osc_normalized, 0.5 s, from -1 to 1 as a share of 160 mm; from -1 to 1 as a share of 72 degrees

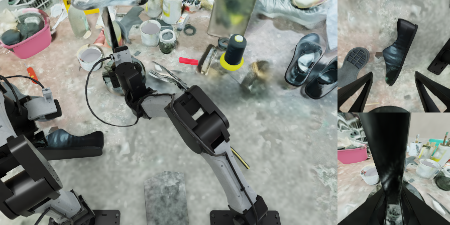R 511 161 97, 90 36 -24, 38 -93 3, 25. L 222 351 156, 9 -18 -98, -88 -47 1, 89. Camera -118 -1 881, 48 -1 -88, 0 -100 1

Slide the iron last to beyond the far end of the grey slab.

[-0.049, -0.028, -0.004, -0.026, -0.004, -0.007, 1.00, 0.000, 0.000, 0.000, 0.000, 0.000, 0.000, -0.83]
